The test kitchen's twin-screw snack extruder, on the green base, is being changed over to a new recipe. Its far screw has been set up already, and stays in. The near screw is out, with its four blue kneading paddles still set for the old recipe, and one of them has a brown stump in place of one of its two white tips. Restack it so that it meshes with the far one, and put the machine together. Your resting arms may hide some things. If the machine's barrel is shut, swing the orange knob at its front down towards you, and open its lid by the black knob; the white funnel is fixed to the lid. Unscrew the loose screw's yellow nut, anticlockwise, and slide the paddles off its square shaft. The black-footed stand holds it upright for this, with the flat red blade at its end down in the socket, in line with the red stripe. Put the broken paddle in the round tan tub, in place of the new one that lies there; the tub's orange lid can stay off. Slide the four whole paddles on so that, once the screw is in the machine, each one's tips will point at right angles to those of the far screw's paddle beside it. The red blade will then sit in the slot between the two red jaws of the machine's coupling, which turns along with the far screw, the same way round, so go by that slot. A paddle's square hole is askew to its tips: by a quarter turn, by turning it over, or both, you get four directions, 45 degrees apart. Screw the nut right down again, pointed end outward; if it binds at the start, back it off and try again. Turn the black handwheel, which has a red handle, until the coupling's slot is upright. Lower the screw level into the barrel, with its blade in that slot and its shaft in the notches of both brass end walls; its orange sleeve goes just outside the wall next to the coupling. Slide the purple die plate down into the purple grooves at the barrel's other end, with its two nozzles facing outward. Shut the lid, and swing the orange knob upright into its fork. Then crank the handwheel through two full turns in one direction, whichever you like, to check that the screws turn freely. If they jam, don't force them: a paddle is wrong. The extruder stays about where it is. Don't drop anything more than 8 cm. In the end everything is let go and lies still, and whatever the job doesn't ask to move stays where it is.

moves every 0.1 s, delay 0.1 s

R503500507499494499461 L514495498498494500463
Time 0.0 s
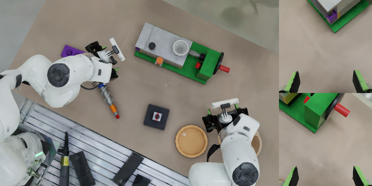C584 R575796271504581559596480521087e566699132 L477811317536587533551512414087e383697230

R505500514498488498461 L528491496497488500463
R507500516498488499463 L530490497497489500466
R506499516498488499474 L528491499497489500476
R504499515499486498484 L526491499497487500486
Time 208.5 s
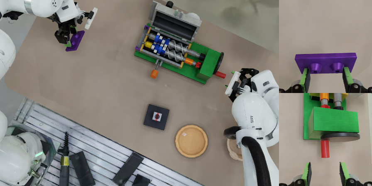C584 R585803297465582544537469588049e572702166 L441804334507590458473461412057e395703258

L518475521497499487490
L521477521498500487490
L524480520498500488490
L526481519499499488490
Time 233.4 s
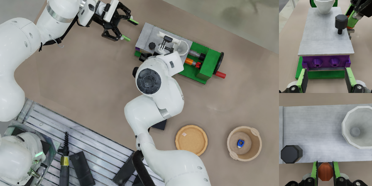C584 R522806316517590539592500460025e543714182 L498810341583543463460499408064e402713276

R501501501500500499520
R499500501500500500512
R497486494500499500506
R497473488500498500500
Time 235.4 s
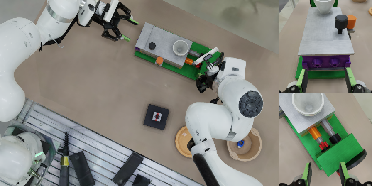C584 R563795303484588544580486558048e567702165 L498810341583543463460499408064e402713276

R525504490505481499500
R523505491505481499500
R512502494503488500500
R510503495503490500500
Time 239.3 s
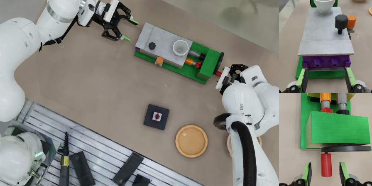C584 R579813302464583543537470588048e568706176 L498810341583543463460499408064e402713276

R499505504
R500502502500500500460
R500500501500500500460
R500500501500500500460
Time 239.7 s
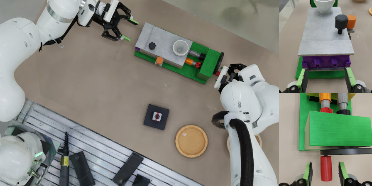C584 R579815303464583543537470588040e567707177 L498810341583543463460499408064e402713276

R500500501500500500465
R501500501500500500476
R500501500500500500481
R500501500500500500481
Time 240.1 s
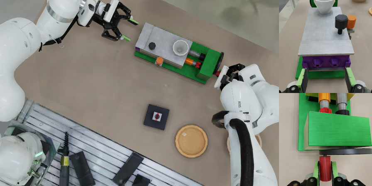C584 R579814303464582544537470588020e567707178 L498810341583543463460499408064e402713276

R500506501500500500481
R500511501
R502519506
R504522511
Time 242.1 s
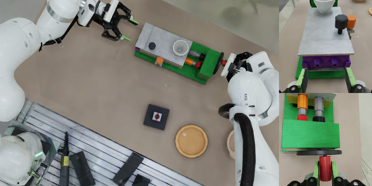C584 R582805311464582544537469588020e567708180 L498810341583543463460499408064e402713276

R492521482
R494525487
R498526496
R500525502
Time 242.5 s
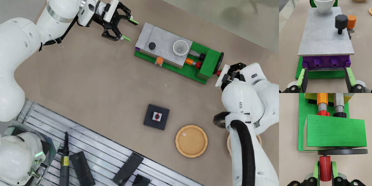C584 R579813303464583543537470588020e567707177 L498810341583543463460499408064e402713276

R503523508
R505522513
R507516518
R509512521
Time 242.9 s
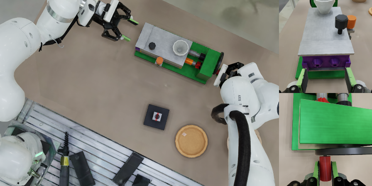C584 R580821307464582544537469588020e566710184 L498810341583543463460499408064e402713276

R509504523
R510498523
R509490521e506508511
R508485518
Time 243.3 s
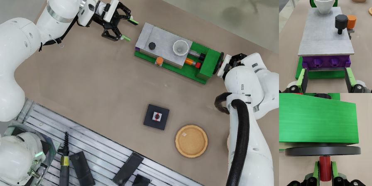C584 R584822315464582544537470588020e566715191 L498810341583543463460499408064e402713276

R505479513
R503475508
R499474499
R497473492
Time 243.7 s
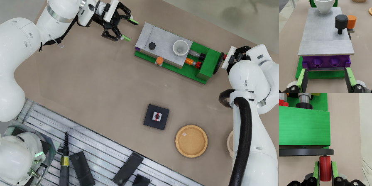C584 R586814320464582544537470588020e568715190 L498810341583543463460499408064e402713276

R493479484
R491484479
R489494476
R489500474
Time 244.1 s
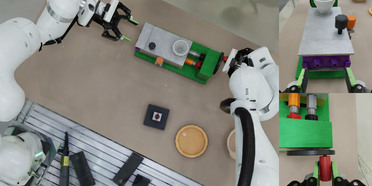C584 R583806315464582544537469588020e568710183 L498810341583543463460499408064e402713276

R489510475
R490516477
R493523484
R496523491
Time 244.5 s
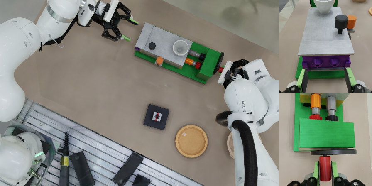C584 R579809305463582543537470588020e568706176 L498810341583543463460499408064e402713276

R499515497
R500511501
R501511502
R501513503
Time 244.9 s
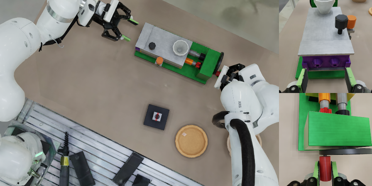C584 R579815303464583544537470588020e568707178 L498810341583543463460499408064e402713276

R501511503
R501507502
R501507502
R501508503
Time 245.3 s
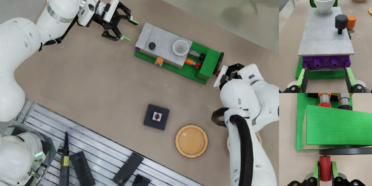C584 R579818304464582544537470588020e567708180 L498810341583543463460499408064e402713276

R502509504
R501507503
R500504501
R500503500
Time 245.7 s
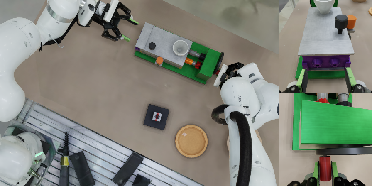C584 R580820306464582544537469588020e567709182 L498810341583543463460499408064e402713276

R500502500
R500502500
R500502500
R500502499
R500502499
R499502499
R499502499
R499502499
R499502499
R499502499
R499502499
R499502499500500500529
R499501499500500500529
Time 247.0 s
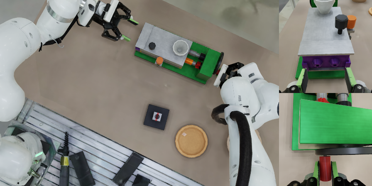C584 R580821306464582544537469588020e567710183 L498810341583543463460499408064e402713276

R499501499499500500529
R501497502500500500520
R505485498501500500510
R508477491
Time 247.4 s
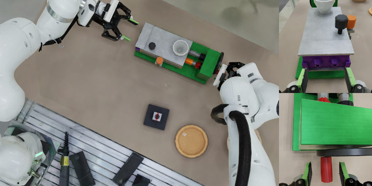C584 R580821306464583544537470588048e567709182 L498810341583543463460499408064e402713276

R509470486
R508471486
R508475488
R508475489
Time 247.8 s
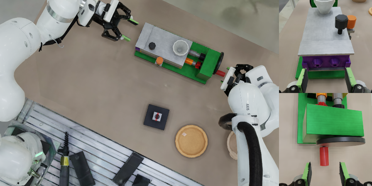C584 R583810302464582544537469588048e569705175 L498810341583543463460499408064e402713276

R505484492
R501494496
R499503500
hold
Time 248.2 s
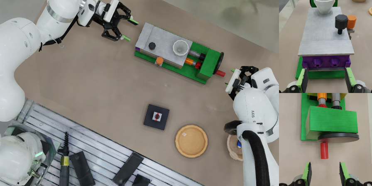C584 R585805299464582544537470588048e571703170 L498810341583543463460499408064e402713276

R501498501
R501498501
hold
hold
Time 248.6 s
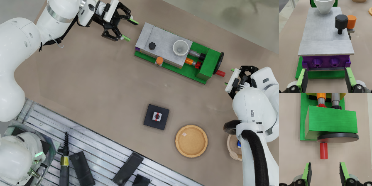C584 R585805299464582544537469588048e571704170 L498810341583543463460499408064e402713276

hold
hold
hold
hold
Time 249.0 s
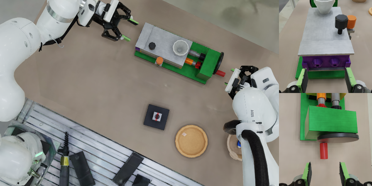C584 R585805299464582544537470588048e571704170 L498810341583543463460499408064e402713276

hold
hold
hold
hold
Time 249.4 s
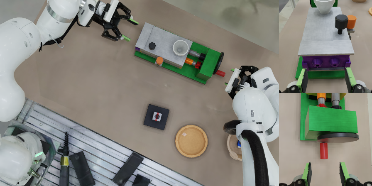C584 R585805299464582544537470588048e571704170 L498810341583543463460499408064e402713276

hold
hold
hold
hold
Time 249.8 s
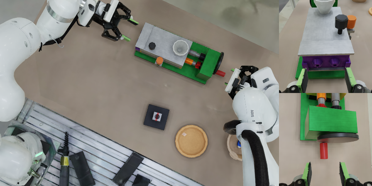C584 R585805299464582544537470588048e571704170 L498810341583543463460499408064e402713276

done
